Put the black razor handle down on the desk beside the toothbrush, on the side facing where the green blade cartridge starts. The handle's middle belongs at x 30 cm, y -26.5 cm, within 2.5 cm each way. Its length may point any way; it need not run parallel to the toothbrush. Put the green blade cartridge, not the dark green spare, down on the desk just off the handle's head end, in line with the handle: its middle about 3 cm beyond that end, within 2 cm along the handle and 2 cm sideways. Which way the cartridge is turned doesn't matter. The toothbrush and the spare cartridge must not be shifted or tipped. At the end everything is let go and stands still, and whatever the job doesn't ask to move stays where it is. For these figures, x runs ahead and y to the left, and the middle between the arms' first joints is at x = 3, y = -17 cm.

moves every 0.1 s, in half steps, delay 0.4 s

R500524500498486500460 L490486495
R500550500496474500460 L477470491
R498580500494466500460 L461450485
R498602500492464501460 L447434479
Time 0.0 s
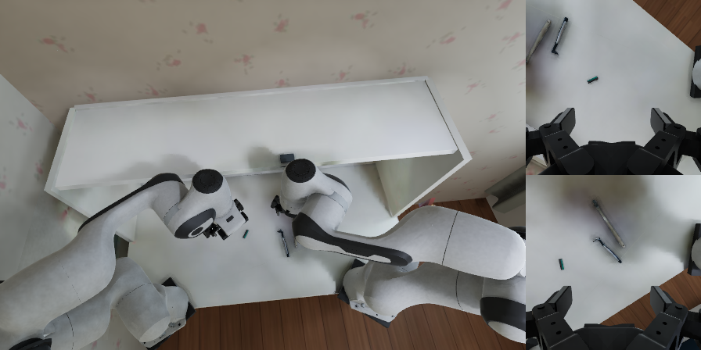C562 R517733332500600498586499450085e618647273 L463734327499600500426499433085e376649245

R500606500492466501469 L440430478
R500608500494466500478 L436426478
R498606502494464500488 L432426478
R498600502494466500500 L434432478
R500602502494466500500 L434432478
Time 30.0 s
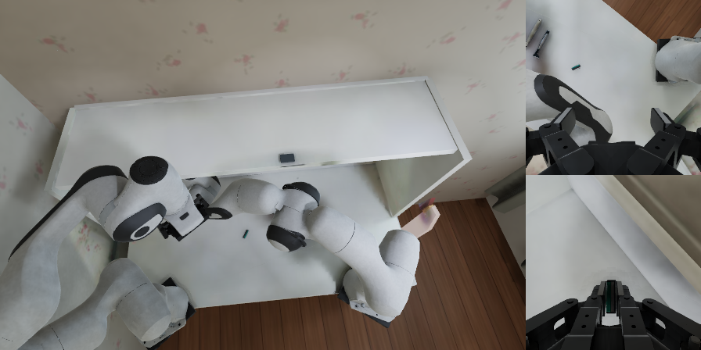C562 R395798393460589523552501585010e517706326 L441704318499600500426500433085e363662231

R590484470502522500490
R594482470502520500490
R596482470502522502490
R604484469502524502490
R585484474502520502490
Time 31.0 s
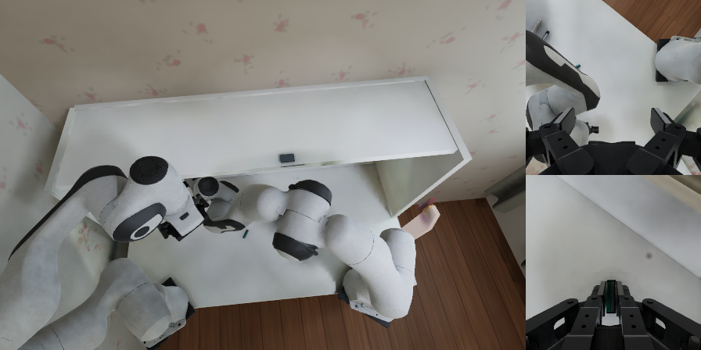C562 R423799384470590532572500569010e522683314 L441704318499600500426500433085e363662231

R581482477502520506490
R591480478502524506490
R571480483502518506490
R573480483502520506490
R575478485502520506490
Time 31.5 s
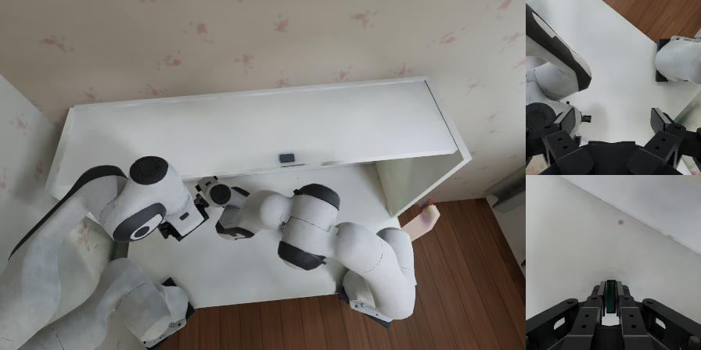C562 R438799380474590536580499560010e524675307 L441704318499600500426500433085e363662231

R585480484504524506490
R567480488505520508490
R569480487505520508490
R571480489503522508490
R582480491503524508490
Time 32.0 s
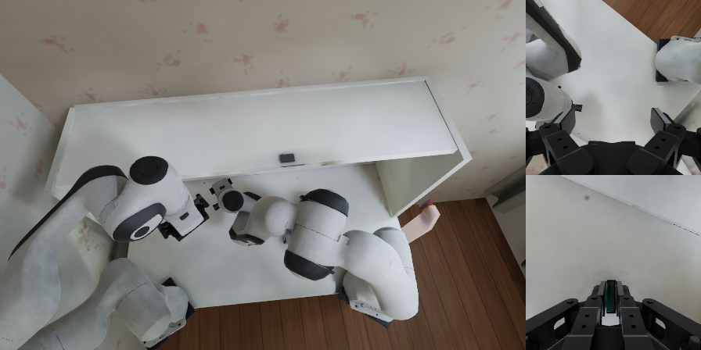C562 R454799377480590539586498550010e528669300 L441704318499600500426500433085e363662231

R562478494503520508490
R564478496505520508490
R568478496505520510490
R578478497505524510490
R560478498505520508490
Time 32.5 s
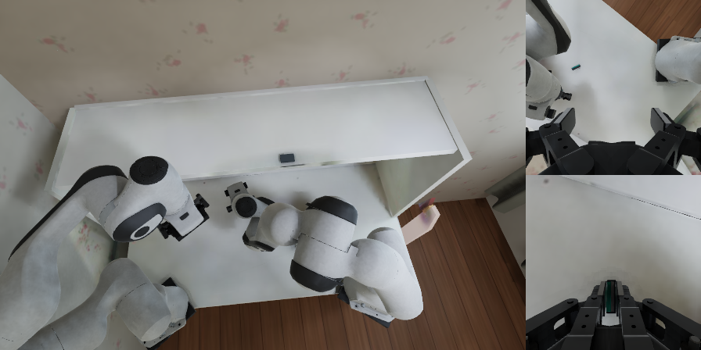C562 R470799374485590541592497539010e531665294 L441704318499600500426500433085e363662231

R562478500505520508490
R564476502505520510490
R574478501507522510490
R558478504507518510490
R560480502507518508490
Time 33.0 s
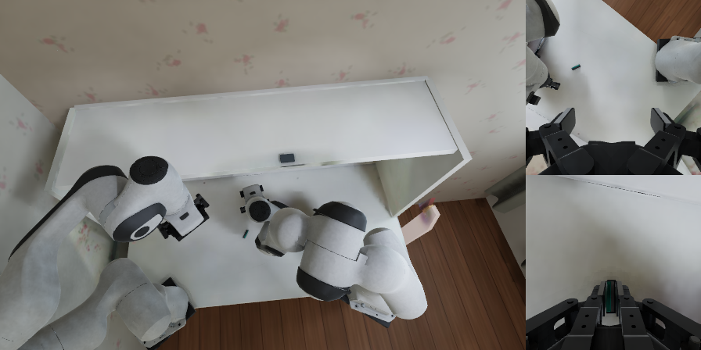C562 R484799372490590543596497529010e534661289 L441704318499600500426500433085e363662231

R556482504505518508490
R556482504505518510490
R551482507507518510490
R531482508507514510490
R513492509507508510490
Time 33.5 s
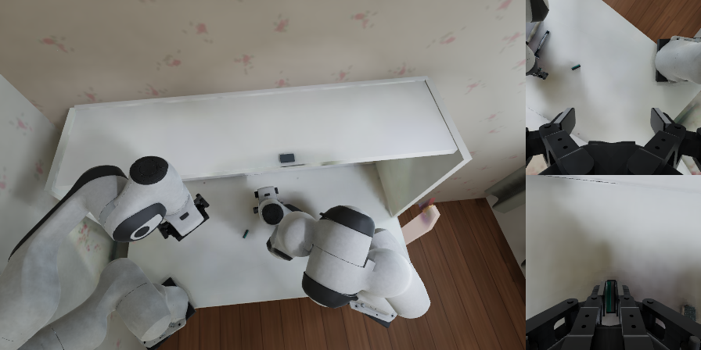C562 R499799370495590544598496518010e536659287 L441704318499600500426500433085e363662231

R499498512507504510490
R493504514507502510490
R491508517507502508490
R491510519507502508490
R487506521509502507490
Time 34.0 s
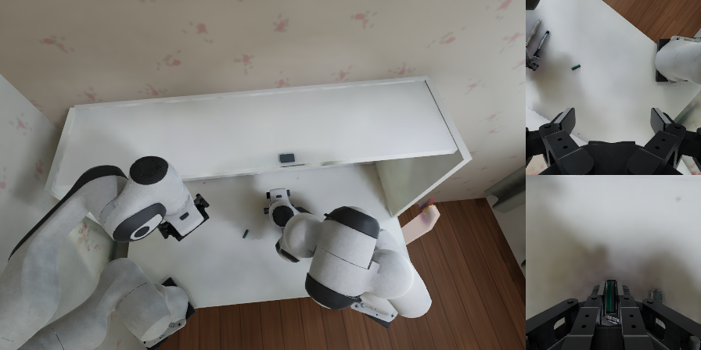C562 R509800369498590544599497511010e537658286 L441704318499600500426500433085e363662231

R485508523508502505490
R483510523508502505490
R481512523508502505490
R480506525508502505490
R480502527508500505490
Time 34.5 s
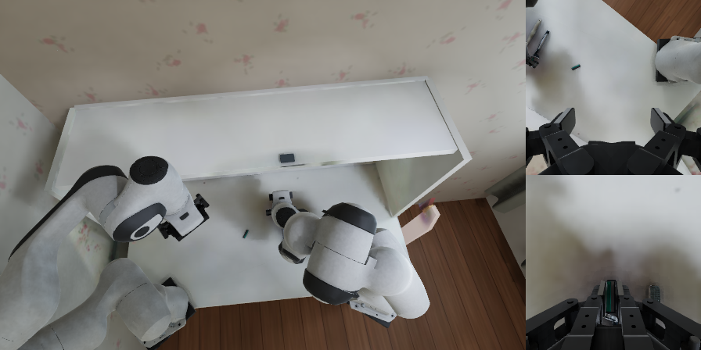C562 R511803368497590543599498511010e536659288 L441704318499600500426500433085e363662231

R478498528508500505490
R476496528508500505490
R476494528508500505490
R474494528508500505490
R477496524508500503490
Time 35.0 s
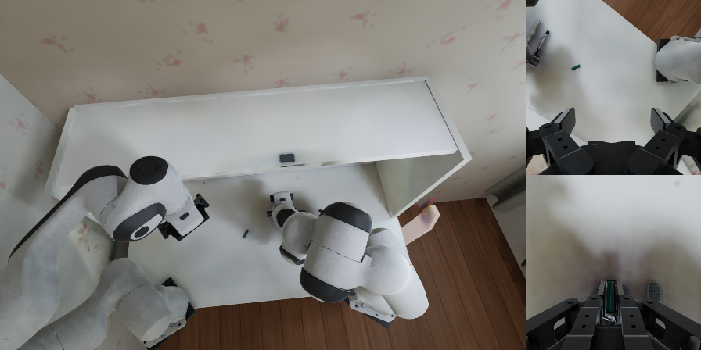C562 R512805368497590543599498510010e535660289 L441704318499600500426500433085e363662231

R485500517506500502490
R493502509
hold
hold
hold
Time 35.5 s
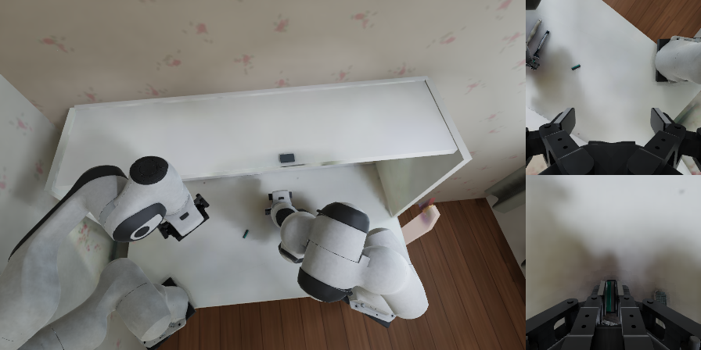C562 R509804371495589546599500510010e534661289 L441704318499600500426500433085e363662231

R502496498
R502496496
R502496496
R502496496
R502496496
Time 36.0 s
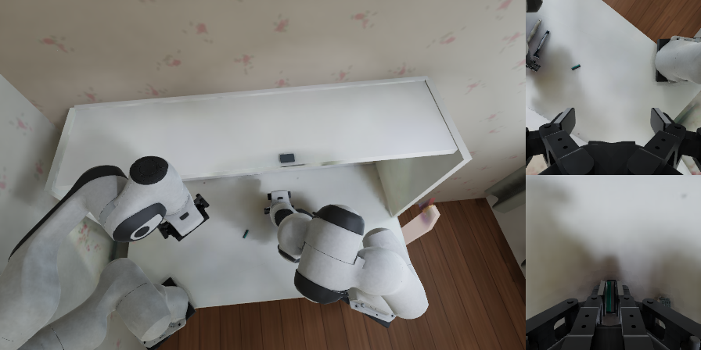C562 R508804371496588547599499511010e532663289 L441704318499600500426500433085e363662231

R502496496
R502496496
R502496496
R502496498
R502496498
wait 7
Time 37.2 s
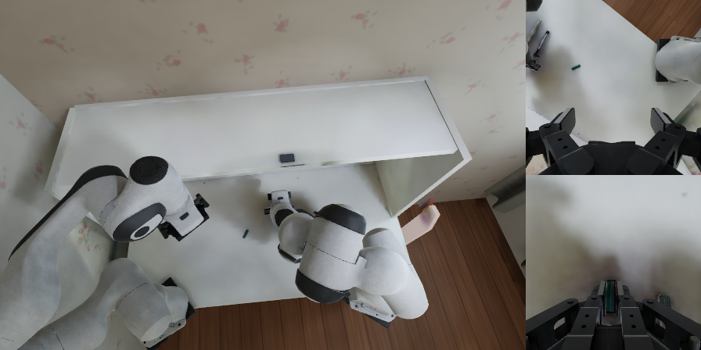C562 R508804371495588546599500510010e533662289 L441704318499600500426500433085e363662231

R500506500
R500512500
R500512500500500500518
R500512500500500500518
R500512500500500500517
R500512502500500500508
R500512502
R498510502
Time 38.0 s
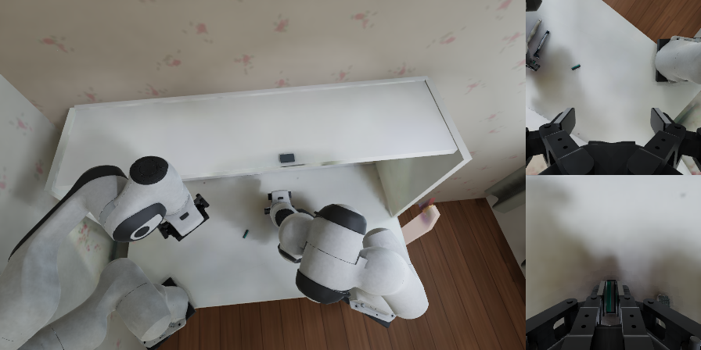C562 R508804371495588547599500510020e533662289 L441704318499600500426500433085e363662231

R498506504
R496504506
R496502506
R496502504
R496500504
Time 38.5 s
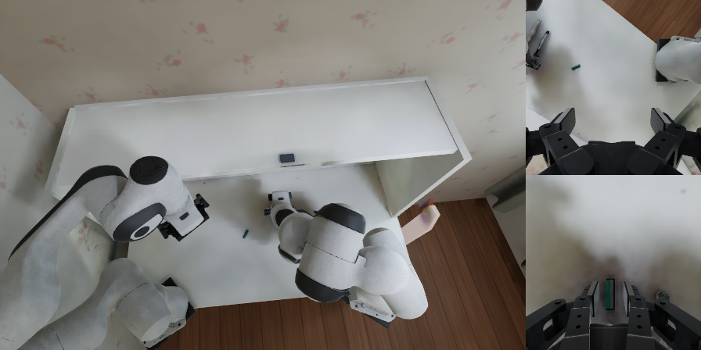C562 R509805370496589546600500510028e532663289 L441704318499600500426500433085e363662231

R496482502
R498466500
R502442496
R507424488
R516418469
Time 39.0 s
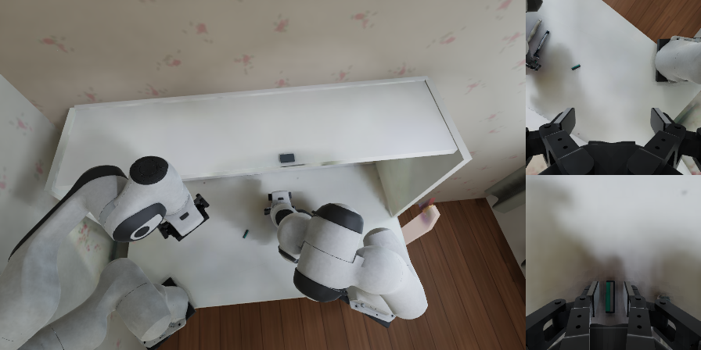C562 R508805371495588547599500510028e532663288 L441704318499600500426500433085e363662231

R527422450492500499500
R529450448488498499500
R527476452488498499500
R526498462488500497500
R524504474488500497500
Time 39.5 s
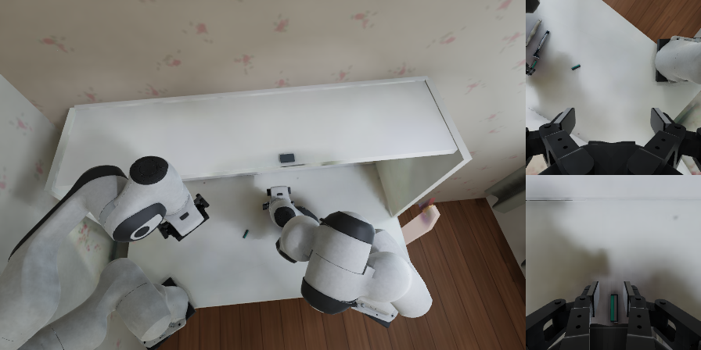C562 R507793374495586551600500510028e537659282 L441704318499600500426500433085e363662231

R521504481490500497500
R519504481490500497500
R513504481492500499500
R507502486494500498500
R501502490
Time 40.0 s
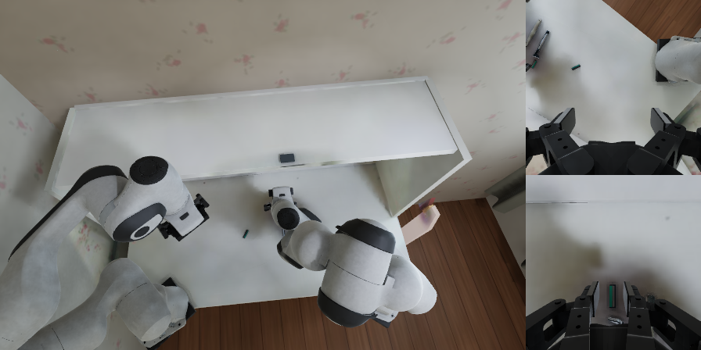C562 R509790370494586550599501510028e544655278 L441704318499600500426500433085e363662231

hold
hold
R500498506
R500498506
R500500506
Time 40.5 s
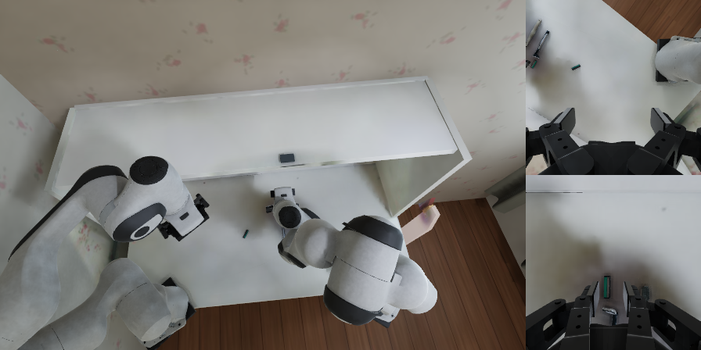C562 R511790367495589546599500510028e546653279 L441704318499600500426500433085e363662231

R500500504
hold
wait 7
R496500500
R496500500
hold
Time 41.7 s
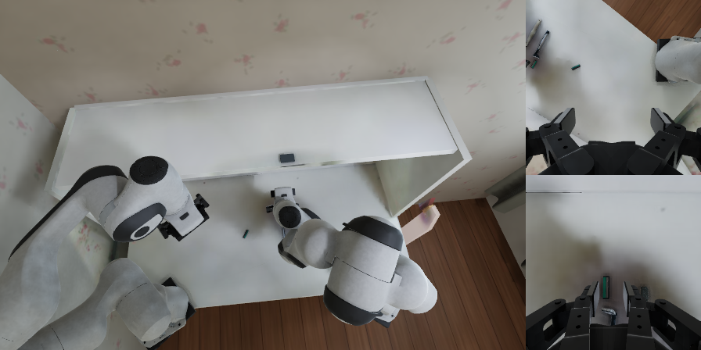C562 R511790368496588547599499510028e546653278 L441704318499600500426500433085e363662231

hold
hold
hold
hold
hold
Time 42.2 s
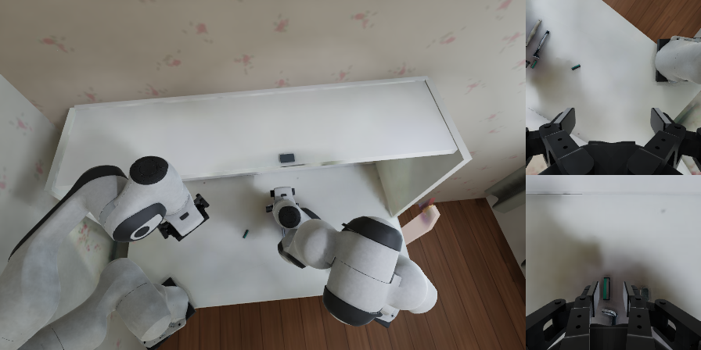C562 R511790368496588547599499510028e546653278 L441704318499600500426500433085e363662231

hold
hold
hold
hold
hold
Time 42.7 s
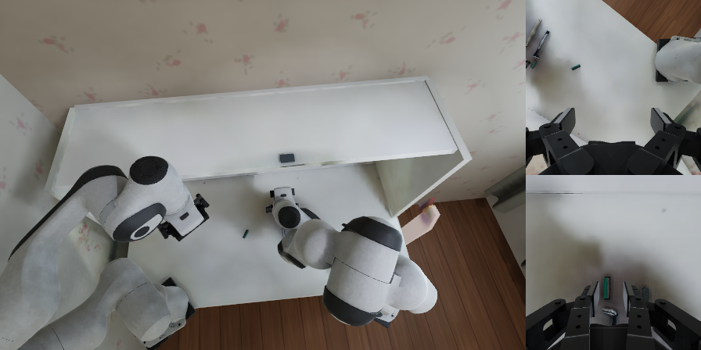C562 R511790368496588547599499510028e546653278 L441704318499600500426500433085e363662231

hold
hold
hold
hold
hold
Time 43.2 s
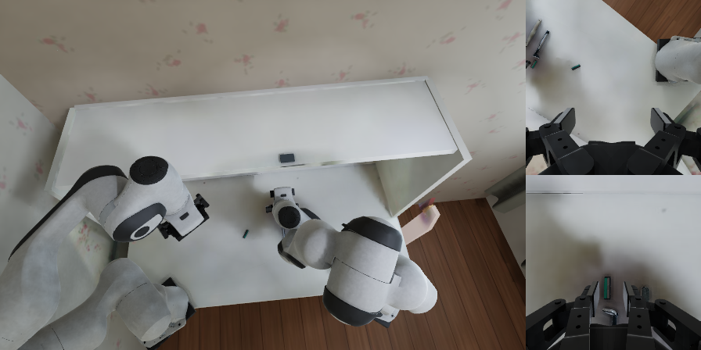C562 R511790368496588547599500510028e546653278 L441704318499600500426500433085e363662231

done
